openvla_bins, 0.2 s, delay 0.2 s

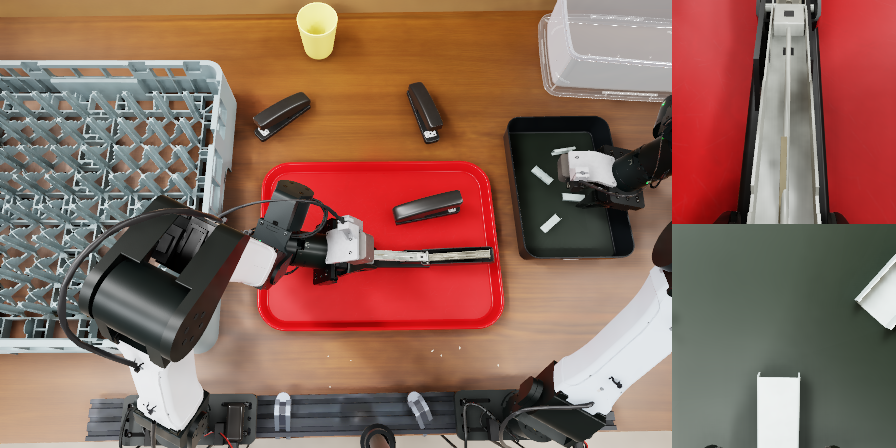R 439 -50 817, -24 30 92, 9 -94 33, 33. L 55 59 789, 88 16 45, -1 95 -31, 29. Camera 785, 0 -31 -95

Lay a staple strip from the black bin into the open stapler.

128 129 131 128 128 128 87 128 128 128 128 128 128 0
